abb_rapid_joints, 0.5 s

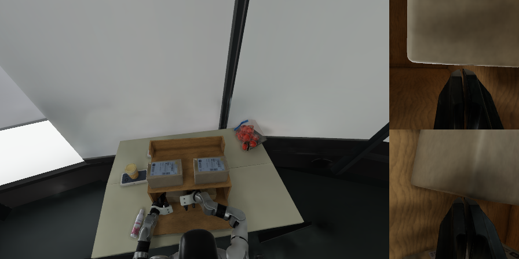R joints -65 -29 60 -4 -7 48 38, 354 38 79, 49 48 -73, 78 15 61, 0. L joints -7 36 -2 -3 45 -9 -16, 359 180 69, 92 -30 -26, -31 -11 -94, 0. Camera -56 6 1043, 70 -3 -71, -5 -100 -1
T_ROB_R: MoveAbsJ [-64.9,-28.7,60.1,-4.4,-6.9,47.7,37.7], vmax, fine, tool0;
T_ROB_R: g_MoveTo 0.0;
T_ROB_L: MoveAbsJ [-6.6,35.8,-1.5,-3.0,45.2,-9.4,-16.3], vmax, fine, tool0;
T_ROB_L: g_MoveTo 0.0;

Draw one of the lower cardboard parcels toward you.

T_ROB_R: MoveAbsJ [-62.0,-30.6,58.1,-7.0,-5.1,40.7,37.3], vmax, fine, tool0;
T_ROB_L: MoveAbsJ [-3.9,40.8,-2.1,-0.8,34.3,-23.0,-15.0], vmax, fine, tool0;
